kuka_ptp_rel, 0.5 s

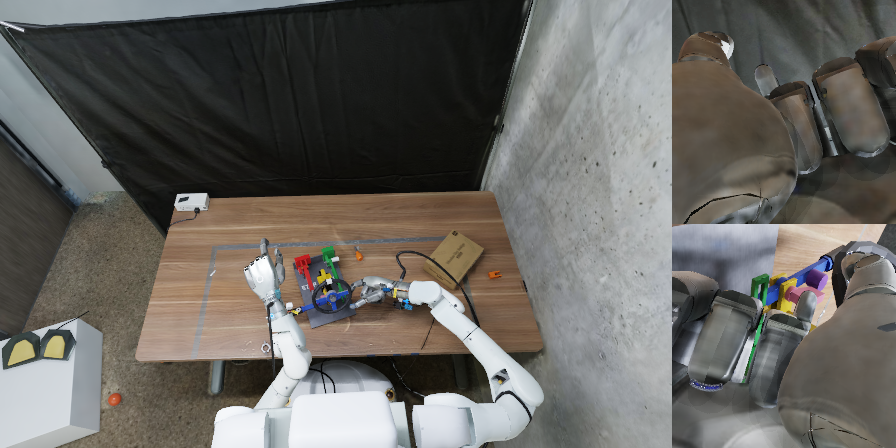R joints -47 -60 -23 -117 31 -20 35, 418 -50 171, -48 77 -43, -83 -23 51, 31, tips -43 -144 232, -40 -183 233, -13 -144 130, 6 -146 130, 25 -150 123. L joints 63 15 35 -138 97 57 -7, 522 190 385, 91 2 -41, 30 66 69, 26, tips -36 145 235, -35 177 234, -12 143 138, 9 144 134, 28 149 125. Camera -86 2 1391, 56 -1 -83, -4 -100 -2

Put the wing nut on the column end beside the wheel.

R: PTP_REL {A1 -0.21, A2 -0.62, A3 0.65, A4 0.89, A5 0.40, A6 0.97, A7 0.83}
R: GRIP(34.2)
L: GRIP(28.9)
